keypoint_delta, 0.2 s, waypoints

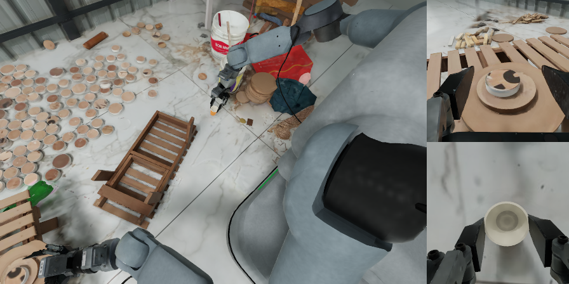R 117 874 659, -24 92 -32, -80 0 60, 42. L -409 677 -63, -96 19 -20, -20 1 98, 69. Camera 933, 11 88 46, 99 -13 0

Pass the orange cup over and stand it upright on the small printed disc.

R486469487493498501501498496 L500500500499500505500500496
